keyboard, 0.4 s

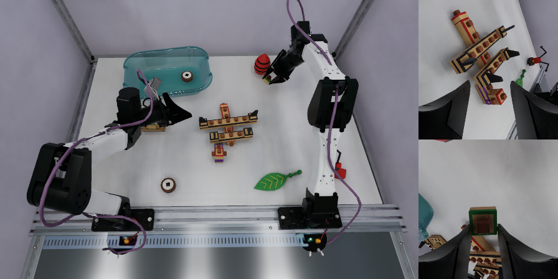R 229 774 695, -33 88 35, 75 47 -47, 30. L -91 718 483, 79 29 54, 53 -75 -39, 51. Camera 872, -1 88 48, 100 1 0

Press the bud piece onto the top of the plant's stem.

R> a46 r11 s29 k4 q2 j8 x12 L> d10 r5 s14 k4 e8 l5
